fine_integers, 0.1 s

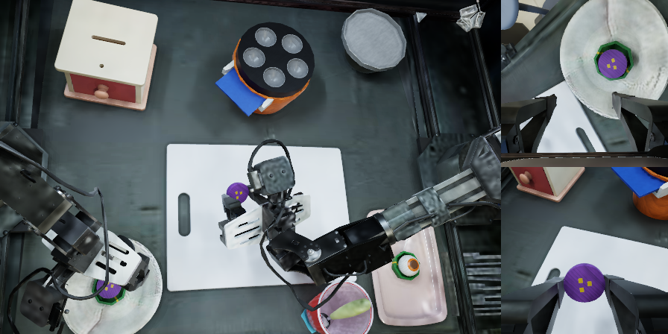R -55 49 108, 64 30 -71, 32 -94 -11, 38. L -169 232 91, -24 -34 -91, 48 77 -42, 61. Camera -249 213 854, 30 -24 -92, -7 -97 23
-5500,4863,10788,-26811,-3870,-10764,3783,-16885,23162,9121,-8168,-28210,6088,6116

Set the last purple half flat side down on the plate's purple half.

-6732,4657,12883,-24191,-8818,-13867,2686,-14988,20811,10520,-3232,-26785,9164,6168
